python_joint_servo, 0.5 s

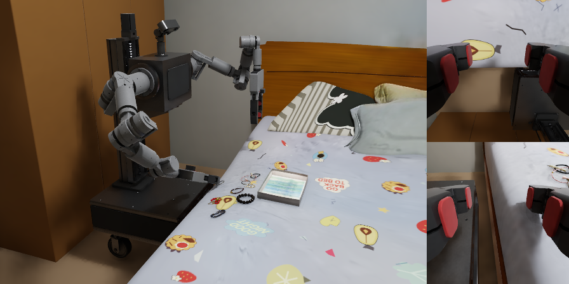R joints -37 43 -22 -97 17 -15 24, 330 -56 554, 15 88 -45, 99 -15 5, 106. L joints -149 -62 125 -113 -72 132 -66, 469 422 753, 4 -3 -100, -1 -100 3, 106. Torso joints 345. Base. Camera 981 -1685 1391, -33 88 -34, 94 35 0
right.servo_j([-0.652, 0.751, -0.378, -1.699, 0.290, -0.270, 0.418])
right.gripper.move(0.106)
left.servo_j([-2.604, -1.074, 2.183, -1.969, -1.263, 2.300, -1.145])
left.gripper.move(0.106)
torso.move(0.345)
base.move(0.000, 0.000, 0.000)

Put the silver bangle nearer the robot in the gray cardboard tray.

right.servo_j([-0.695, 0.725, -0.356, -1.744, 0.303, -0.229, 0.380])
